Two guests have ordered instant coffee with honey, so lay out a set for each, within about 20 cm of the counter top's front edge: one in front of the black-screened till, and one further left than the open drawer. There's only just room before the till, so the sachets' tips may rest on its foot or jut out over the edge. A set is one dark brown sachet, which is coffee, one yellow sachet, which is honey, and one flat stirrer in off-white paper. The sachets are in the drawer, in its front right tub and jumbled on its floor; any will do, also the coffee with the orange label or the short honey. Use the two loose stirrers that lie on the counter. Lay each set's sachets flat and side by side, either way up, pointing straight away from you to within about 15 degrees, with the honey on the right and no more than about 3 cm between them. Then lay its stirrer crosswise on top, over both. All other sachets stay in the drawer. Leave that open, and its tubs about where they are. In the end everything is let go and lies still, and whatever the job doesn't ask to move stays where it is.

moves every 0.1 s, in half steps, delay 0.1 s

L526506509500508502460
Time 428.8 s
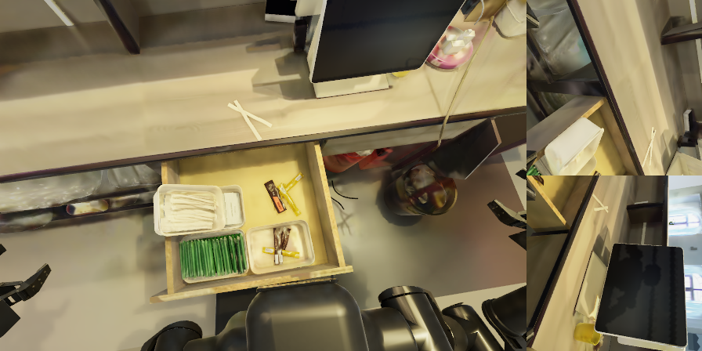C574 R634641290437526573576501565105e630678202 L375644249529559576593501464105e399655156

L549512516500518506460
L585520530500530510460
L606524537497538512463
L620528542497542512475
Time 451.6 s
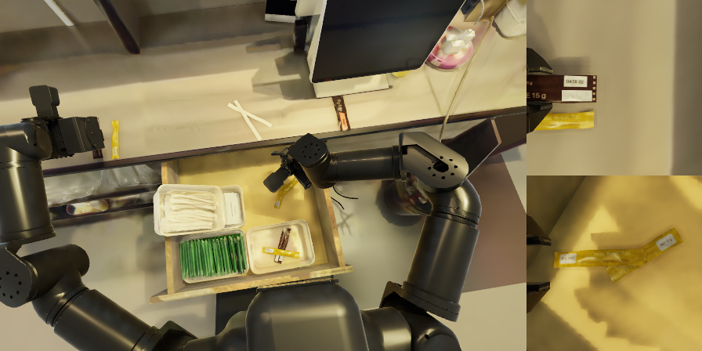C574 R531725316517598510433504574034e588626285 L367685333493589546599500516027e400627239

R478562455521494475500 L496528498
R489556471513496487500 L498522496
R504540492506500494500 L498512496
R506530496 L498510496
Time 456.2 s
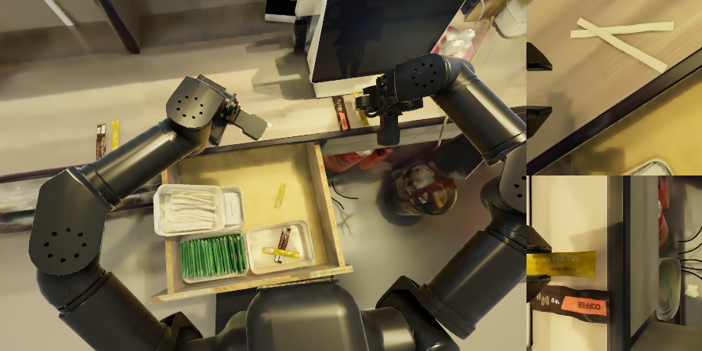C574 R577681360494593537401500485019e608606274 L469669339487596524449514415035e429600255

R498494504 L595504521495558522500e570524539
R496494504 L591512522497556522500e568536537
R496494502 L559530521499538512500
R496494502 L529540521504522504500
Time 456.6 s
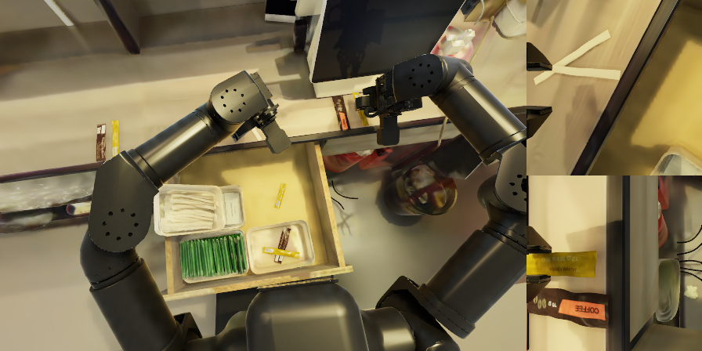C574 R577682360494593536401500485019e607607274 L487671342482595527418501443035e442604262

R498496502 L503526514502510502500
R500496502 L502508502
L500496502
hold
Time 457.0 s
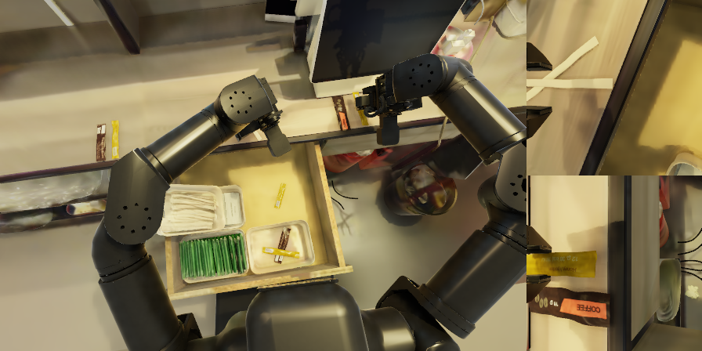C574 R577681360494593537401500485019e607607274 L489676344483594529414500449035e445607264

hold
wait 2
R495518514 L504524504502500500483
R493536526 L508552506502500500483
R497544518 L504570506498500500488
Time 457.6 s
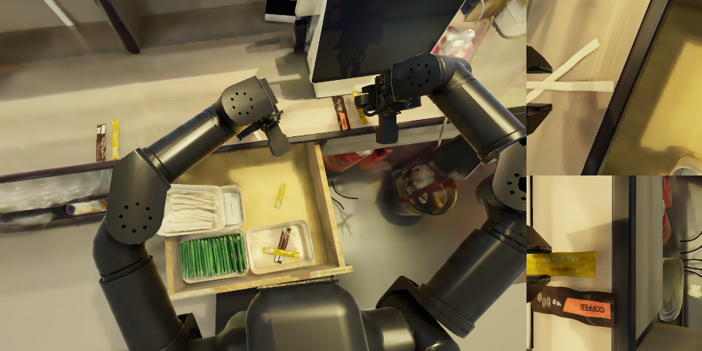C574 R576683362493592538401499484019e606607275 L490678345483594530414501449026e445609264

R502540506 L498568510
R504530502 L491548512e497546512
R502522500 L492536510e494542508
R504512498 L500522506
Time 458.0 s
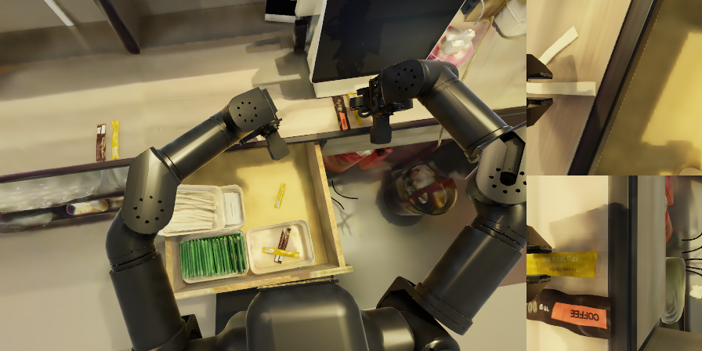C574 R575689364493593537401499484019e604610277 L489689347482594530414500449018e446616266

R504508498 L500514504
R502506498 L502506502
R502504498 L500504500
R502504498 L500504500
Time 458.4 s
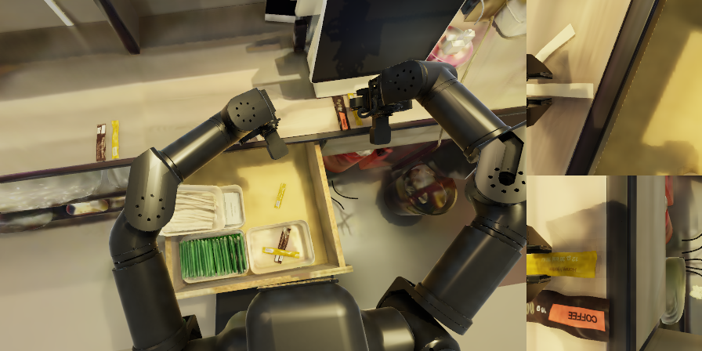C574 R576689364494593537401499484019e604610277 L489691348483594529414500449018e446618267

R502504498 L500504500
R502504498 L500504500
L502504498
L502504498
L500504498
L500504498
L500504498
L500504498
L500504498
L500504498
R500500500500498500514 L500502498500500500489
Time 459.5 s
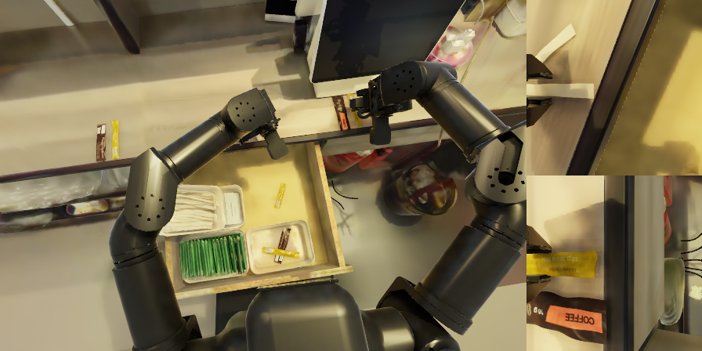C574 R576690364494593537401500485019e604610277 L489691348483594530414501449018e446618267

R500500500500498500508 L500500498500500500489
R498476494498504500505 L500476494500500500493
R497450488498508500500 L500450490500498500500
R469438488494530508500 L471430489502486498500e461478486
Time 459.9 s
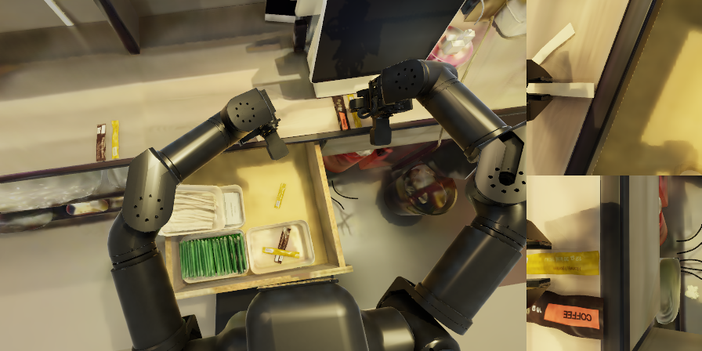C574 R576688362495593535401500486027e604610277 L489689347482594529414500448010e444617266

R443444483485550515500 L441428485504478498500e437478479
R429460484483554519500 L415448482506472496500
R429470486483556519500 L407462479506470496500
R425480482483558519500 L397474479506470498500
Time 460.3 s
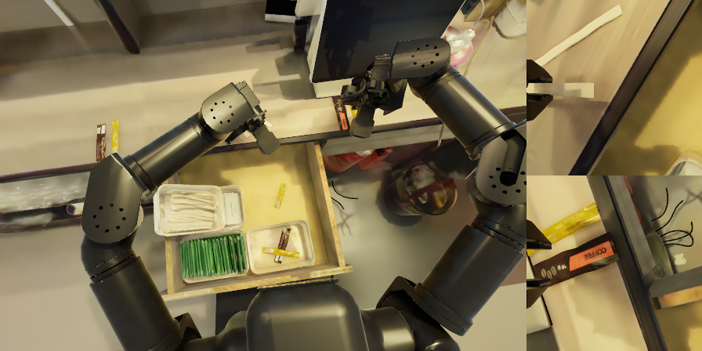C574 R564678359495596527403489523027e601607277 L475678344479594528425503434010e433613262

R421482482483556521500 L397480481506470498500
R419480482483556521500 L393484481504468498500
R417480484483556521500 L391484481504468498500
R415480484483556521500 L393484481506468498500
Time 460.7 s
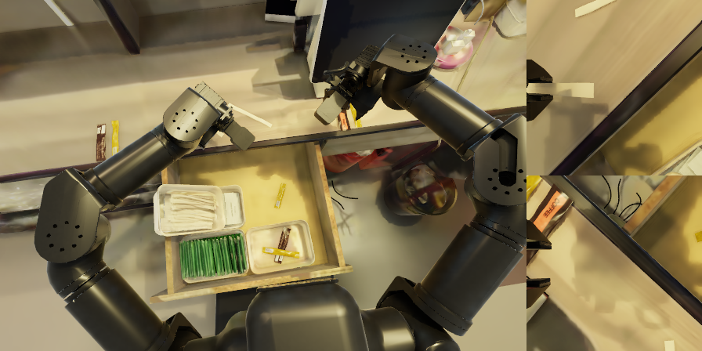C574 R549674356490598516426482565027e599605278 L453675340475593526442507419010e420612254

R417482484483556521500 L393486481506468500500
R415482484485556521500 L393488483504468500500
R415482486485556521500 L391488483504468498500
R415484486485556521500 L391488483506468498500
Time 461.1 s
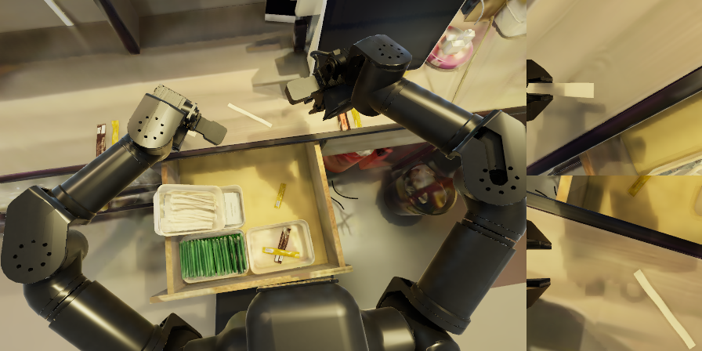C574 R532671353479597509464484592027e592603279 L431673336470593523462510408010e410612247

R414488488485556521500 L389490483506468498500
R414492490485558521500 L391492483506468498500
R414494492487558521500 L389492483506466498500
R416508494491556522500 L389496483506466498500
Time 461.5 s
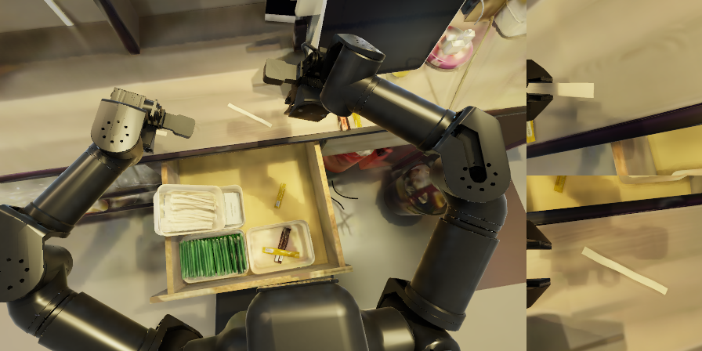C574 R515670350469594510510493599027e583604282 L409672333467592519484515402010e403613240

R420522498495554522500 L389498485506466498500
R438534501497540518500 L393512487504468498500
R454538504499528514500 L396526489504470498500
R478522503500514506500 L424536492502478500500
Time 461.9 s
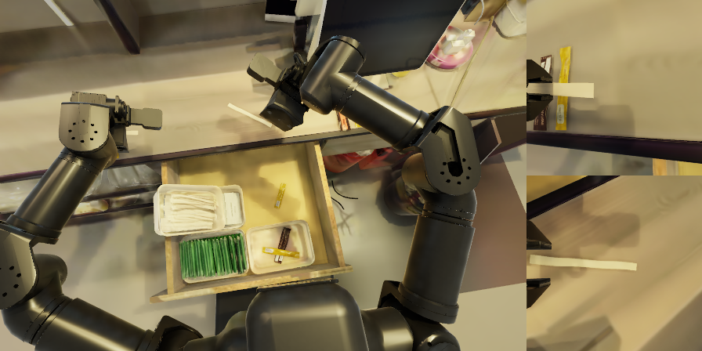C574 R501674350461590520543499590027e577611285 L387673330464592515506519402010e400616237

R494508500 L450538498502486500500
R500496504e504510502 L480524501500494500500
R500496504e506510502 L492506498
hold
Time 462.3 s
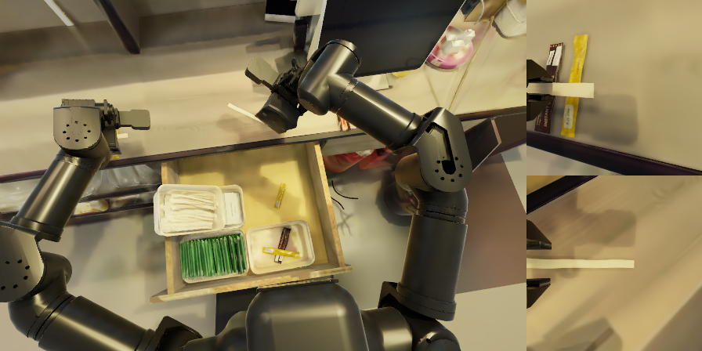C574 R499677350461590521546500589027e576614286 L379679330463592513514520403010e400619238

R502498504
R504498504
R502498504
hold
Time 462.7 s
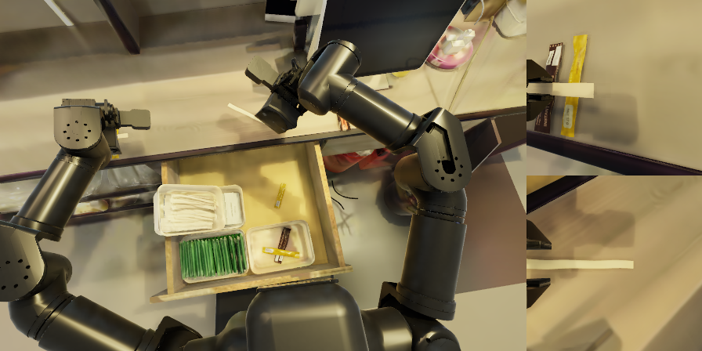C574 R500677351460589521546500589027e576615286 L379679330463592513514519403010e400619238

hold
hold
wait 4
R492524504 L497520512
R482550507502500502500 L495540524
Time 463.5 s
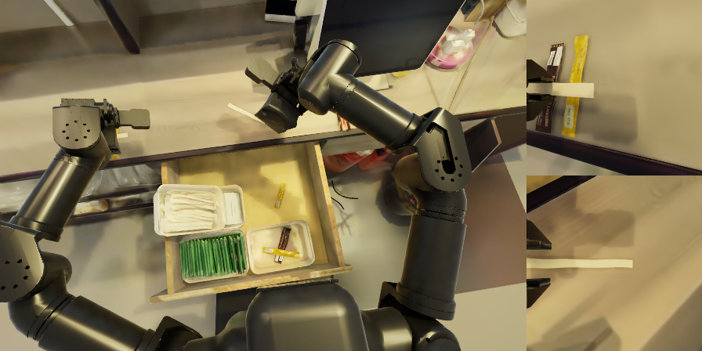C574 R499677351460589521546500589027e576615286 L378679330463592513515520403010e400619238

R478564509 L497544516
R477564511 L500536506
R480546509 L502524504
R486532505 L504516504
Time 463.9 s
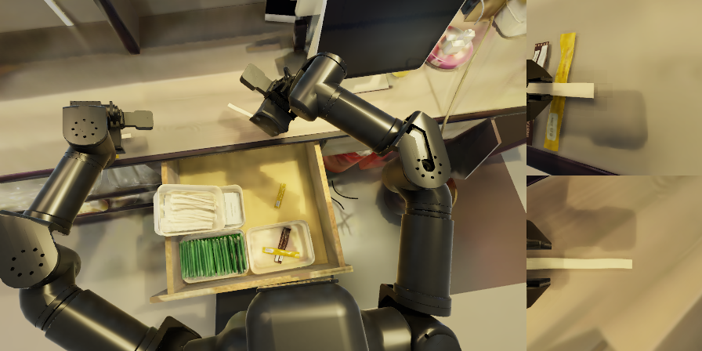C574 R494687353459589522546499589027e572621287 L377687333463592513515519403010e402622241

R492518506 L504508502
R496512504 L504504502
R498508504 L504502502
R500506502 L504502502
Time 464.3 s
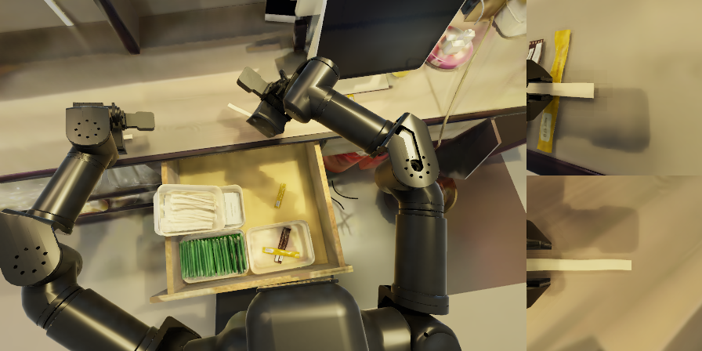C574 R492690354459589522546500589027e569623287 L377688333462592513515519403010e402623241

R502506500 L504502502
R504506498 L504500502
R504506498
R502506498
R502504498
R502504498
R502504498
R502504498
R502504498
R502504498
R502504498
R502504498498498498480 L500500500500498500511
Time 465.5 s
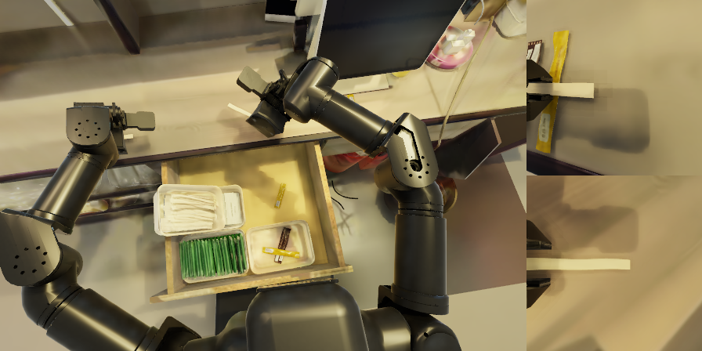C574 R492690354459589522546499589027e569623287 L378688333463592513515520403010e402623241

R502502498498498498480 L500500500500498500511
R508476494500498498487 L500478500500500498508
R516448491 L500456498
R550426500504490500500 L503426482
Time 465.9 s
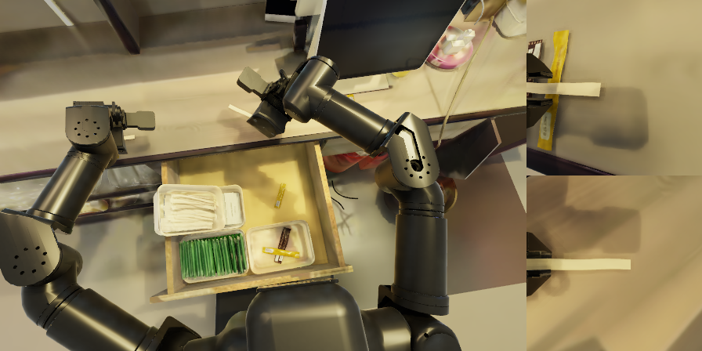C574 R494689353461590520546500589010e571621287 L378686333463592512515519403019e402622240

R578416506508484502500 L508410464
R605434513510482500500 L509424438
R612452511510478500500 L510446420
R618466512510476500500 L509468430
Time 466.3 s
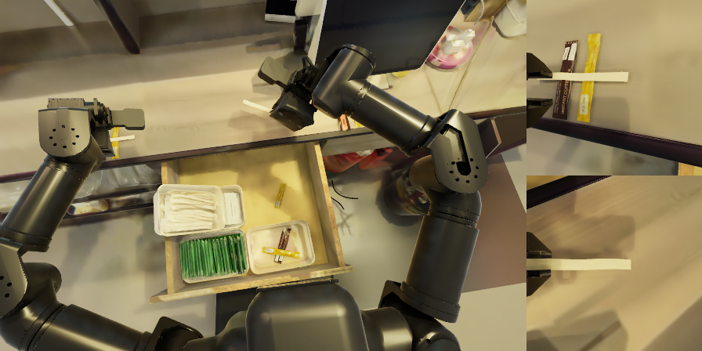C574 R510677353458589518535497594010e586614284 L379671323464592513516519403020e397616232

R620472510510476498500 L510476452
R620474510510478498500 L505488476
R620476510508478500500 L500496494
R622478512508478500500
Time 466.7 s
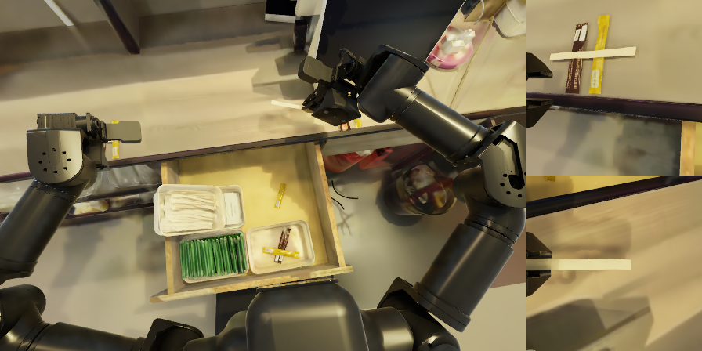C574 R534674354455588515517492598010e604613278 L381667314464592513515520403020e392615223

R622482512510478498500
R621484514510478498500
R623486514508478500500 Le504486500
R623496516508478500500 Le504484500
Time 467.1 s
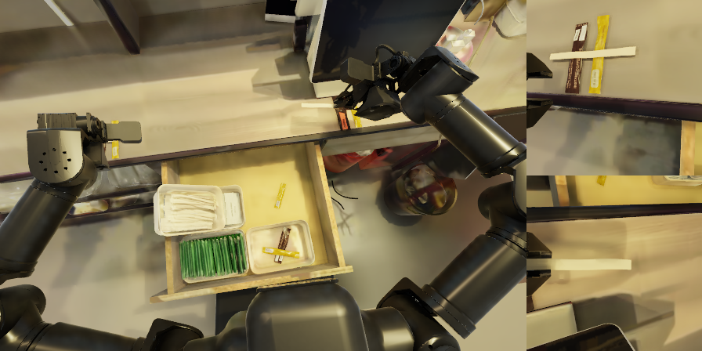C574 R558672355453588512499486599010e616615271 L381667315464592513515520403020e392615223

R623510516508478498500
R577534514506486498500
R531550514504494500500
R504534504
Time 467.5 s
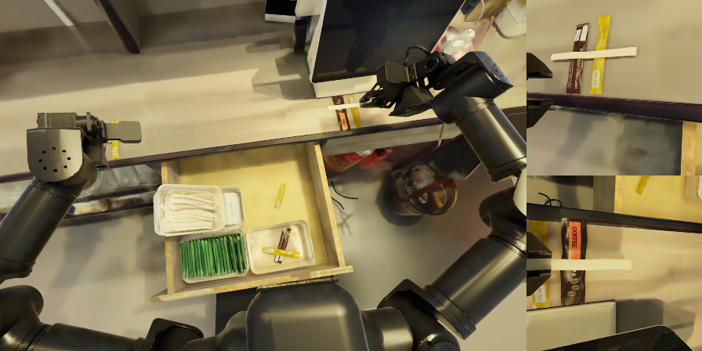C574 R576676358451587510486481597010e620620269 L381667314463592513515519403020e393614223

R504508502
R502492502
R502492502
R502492502
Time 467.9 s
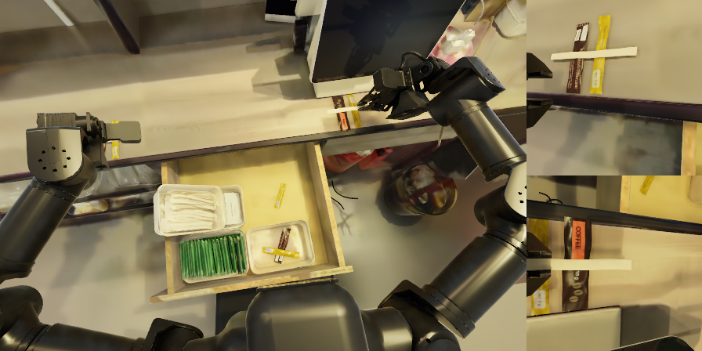C574 R576680358451587509485482597010e619622270 L381667314463592513515520403020e393614223

R502492502
R502492502
R500492502
R500496502
hold
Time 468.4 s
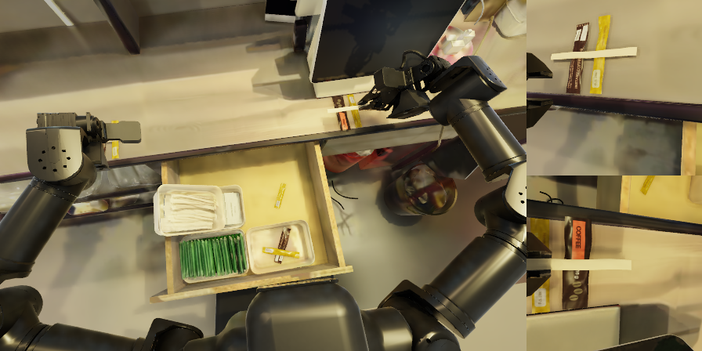C574 R576679358451587509485481597010e619622271 L381667314463592513515520403020e393613223

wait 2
R497518512
R495536526
R497546518
R500542506
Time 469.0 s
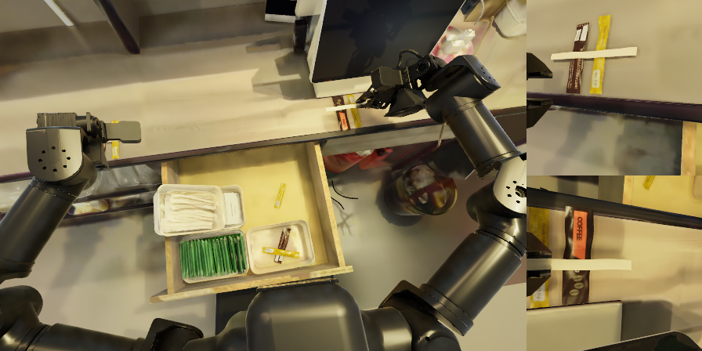C574 R576682362451587510484480597010e616624273 L381667314463592513515520403020e393613223

R502528502
R500520500
R500510500
R500506498
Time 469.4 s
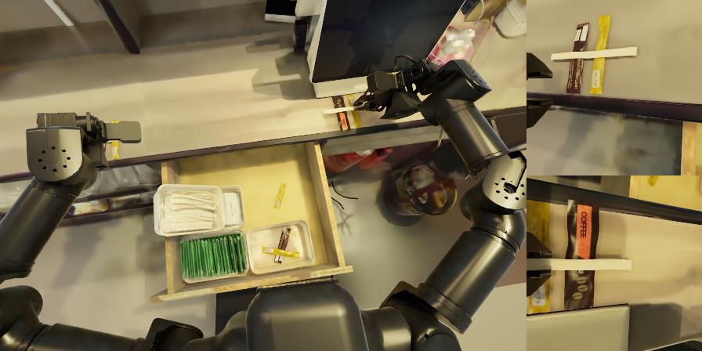C574 R576687362451587510485481597010e615626274 L381667314463592513515520403020e393613223

hold
hold
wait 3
R500502500498500498511
R500502500500500498511
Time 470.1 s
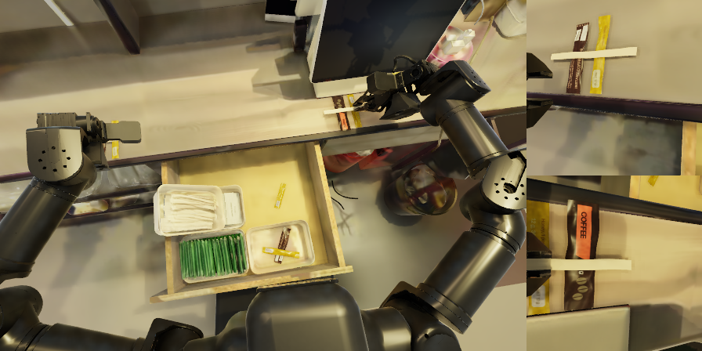C574 R576687362451587509485481597011e615626274 L381667314463592513515520403020e393613223

R500500500500498500508
hold
hold
hold
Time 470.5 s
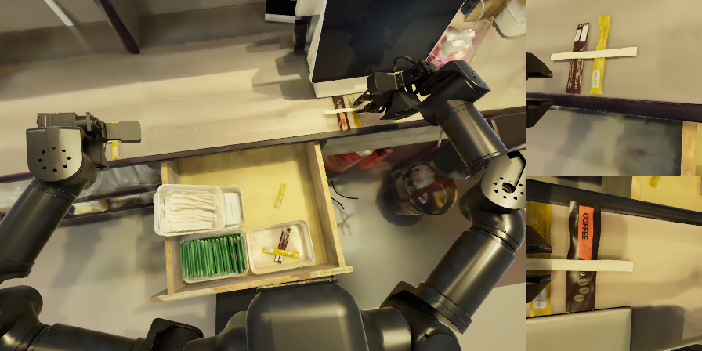C574 R576687362452587509484481597020e614626274 L381667314463592513515520403020e393613223

hold
R502476500
R504456500
R507424484
R508408464
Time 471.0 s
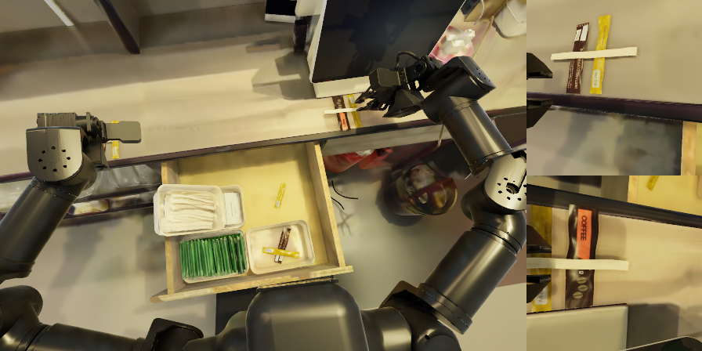C574 R576682361452587508484482597020e616624273 L381667314463592513515520403020e393613223

R509418438
R508438418
R506460426
R503470446
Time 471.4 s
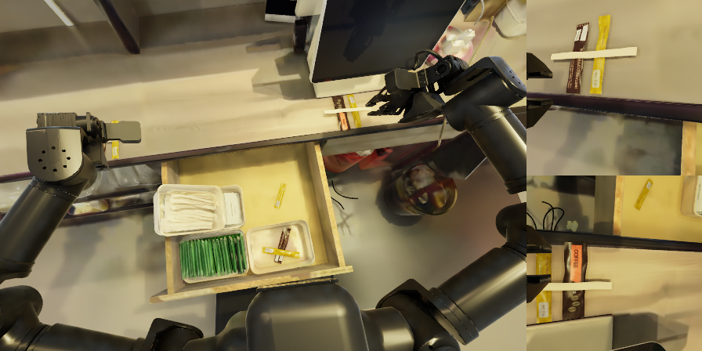C574 R579669349452587509485482597020e627618262 L381667314463592513515520403020e393613223

R499486472
R500494492
hold
hold
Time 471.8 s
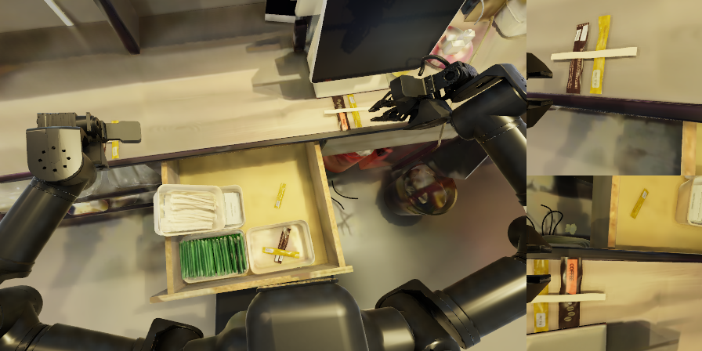C574 R579666344451587509484481597020e631617257 L381667314463592513515520403020e393613223

hold
hold
hold
hold
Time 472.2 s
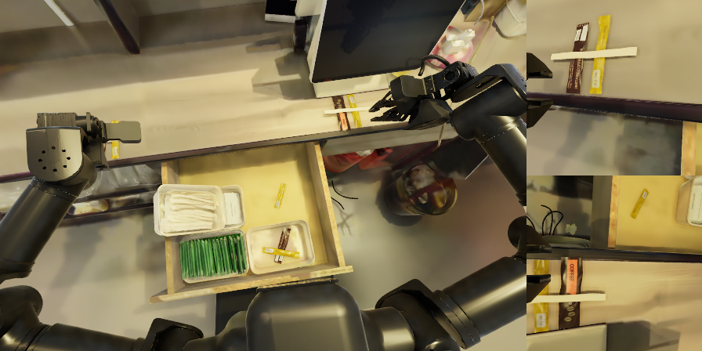C574 R579666344452587509484481597020e631617257 L381667314463592513515520403020e393613223

hold
hold
hold
hold
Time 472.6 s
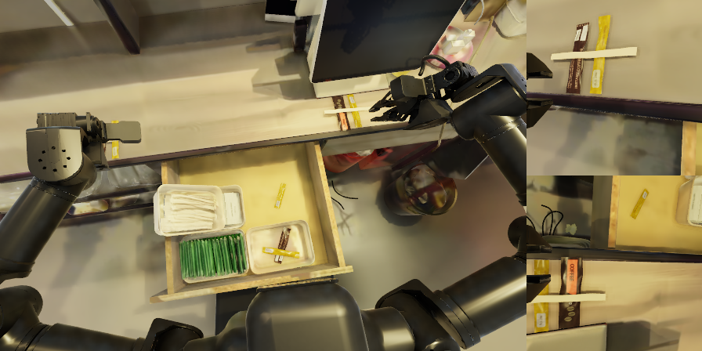C574 R579666344452587509484481597020e631617257 L381667314463592513515520403020e393613223

hold
hold
hold
hold
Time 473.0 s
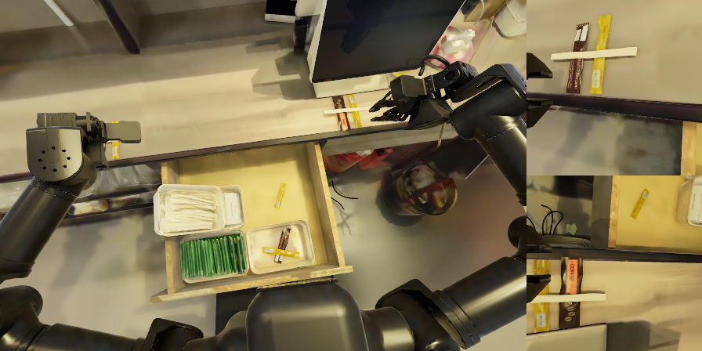C574 R579666344452587509484481597020e631617257 L381667314463592513515520403020e393613223

done
